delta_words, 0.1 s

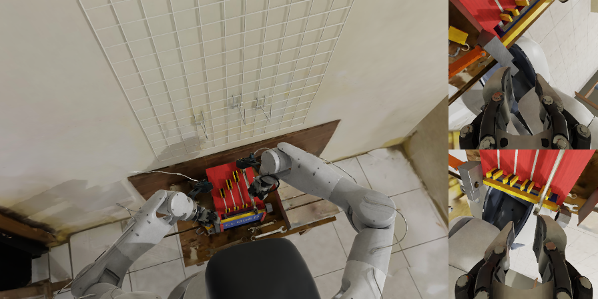R 104 1218 352, -28 93 -22, 84 35 42, 25. L -41 1239 267, 58 81 -4, 79 -57 -22, 28. Camera 1481, -1 91 41, 100 1 0

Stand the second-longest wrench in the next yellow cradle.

R right 0 open 1 L right 11 down 11 near 27 tipaway 1 cw 7 tipleft 3 open 1
